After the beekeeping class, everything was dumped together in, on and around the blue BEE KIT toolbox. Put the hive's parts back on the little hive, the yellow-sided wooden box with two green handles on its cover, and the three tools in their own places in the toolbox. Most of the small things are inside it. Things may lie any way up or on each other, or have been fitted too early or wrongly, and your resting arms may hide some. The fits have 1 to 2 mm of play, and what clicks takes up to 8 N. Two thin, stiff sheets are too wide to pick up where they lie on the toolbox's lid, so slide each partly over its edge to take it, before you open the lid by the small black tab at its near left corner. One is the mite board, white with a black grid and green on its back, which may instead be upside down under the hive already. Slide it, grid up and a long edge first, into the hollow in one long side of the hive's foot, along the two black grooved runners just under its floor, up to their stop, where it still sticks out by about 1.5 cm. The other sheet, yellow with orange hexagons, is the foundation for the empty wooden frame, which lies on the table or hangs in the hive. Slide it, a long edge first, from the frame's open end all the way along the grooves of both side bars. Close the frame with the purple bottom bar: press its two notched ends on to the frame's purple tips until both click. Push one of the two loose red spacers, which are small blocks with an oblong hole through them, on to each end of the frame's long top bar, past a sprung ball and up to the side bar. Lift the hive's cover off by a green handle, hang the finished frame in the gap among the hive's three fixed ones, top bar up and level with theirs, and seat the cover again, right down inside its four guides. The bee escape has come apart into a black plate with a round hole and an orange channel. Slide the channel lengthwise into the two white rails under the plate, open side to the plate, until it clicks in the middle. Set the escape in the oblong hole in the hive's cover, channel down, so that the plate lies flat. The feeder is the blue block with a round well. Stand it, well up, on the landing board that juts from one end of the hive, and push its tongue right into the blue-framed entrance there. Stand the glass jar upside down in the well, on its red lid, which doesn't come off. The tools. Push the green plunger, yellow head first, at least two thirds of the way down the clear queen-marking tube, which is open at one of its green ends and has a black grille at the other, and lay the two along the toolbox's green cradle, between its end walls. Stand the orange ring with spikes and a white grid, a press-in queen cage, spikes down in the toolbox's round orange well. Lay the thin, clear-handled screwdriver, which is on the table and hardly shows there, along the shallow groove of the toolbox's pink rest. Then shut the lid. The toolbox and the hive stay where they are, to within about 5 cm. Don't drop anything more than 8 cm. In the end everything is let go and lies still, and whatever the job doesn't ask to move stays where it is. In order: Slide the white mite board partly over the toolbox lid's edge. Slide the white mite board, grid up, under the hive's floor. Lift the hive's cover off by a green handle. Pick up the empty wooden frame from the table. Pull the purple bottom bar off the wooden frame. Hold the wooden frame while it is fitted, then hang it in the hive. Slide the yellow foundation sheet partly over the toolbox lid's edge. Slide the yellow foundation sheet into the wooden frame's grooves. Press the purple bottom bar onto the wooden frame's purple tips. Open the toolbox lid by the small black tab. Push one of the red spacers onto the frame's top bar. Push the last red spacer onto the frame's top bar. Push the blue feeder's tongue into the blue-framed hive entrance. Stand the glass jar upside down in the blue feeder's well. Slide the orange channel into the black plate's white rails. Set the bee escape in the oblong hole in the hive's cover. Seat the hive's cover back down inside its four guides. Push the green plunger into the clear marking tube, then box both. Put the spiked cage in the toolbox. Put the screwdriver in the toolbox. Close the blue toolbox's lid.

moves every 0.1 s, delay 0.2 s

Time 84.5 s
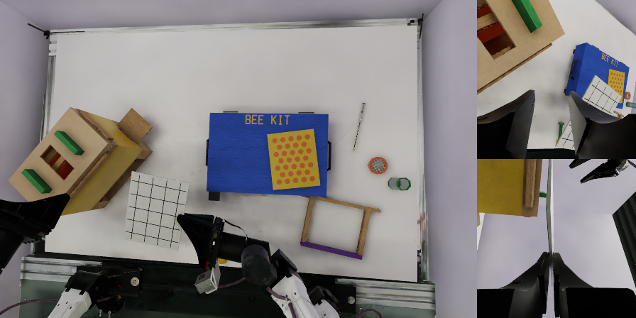C582 R447664230403489522506403475003 L393641245513557581583449523040

R475520501496517503498 L475497505498483513500
R475514502497518505498 L475497505498482513500
R482498503499514507498 L480497504499485510500
R481492504499514509498 L479498504499485510500
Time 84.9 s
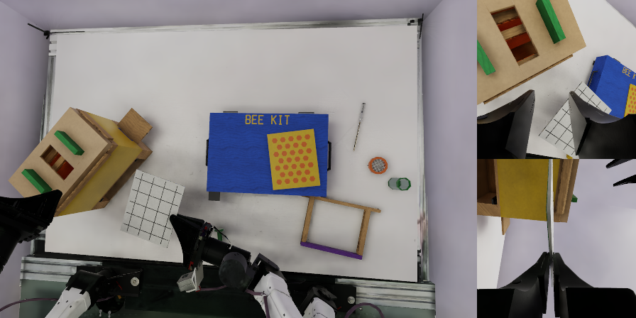C582 R437679228406499534496401484003 L387641246496560580585460534040

R480493504498514510498 L478500504499484511500
R473500500496513509498 L477498503499483512500
R469510496494513507498 L475499504499481514500
R470511497493514507498 L472501504499479515500
